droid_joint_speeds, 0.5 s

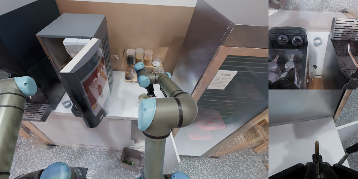R joints 98 -62 84 -104 -116 -69, 615 -201 156, -8 -45 -89, -98 18 0, 5. L joints 110 -115 106 -111 -100 17, 371 529 444, 51 1 -86, -2 100 0, 88. Camera -93 -59 969, 69 2 -73, 6 -100 3

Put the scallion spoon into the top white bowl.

[0.07, 0.12, -0.01, -0.01, -0.11, 0.10, 1.00, 0.00, 0.00, 0.00, 0.00, 0.00, 0.00, 0.00]
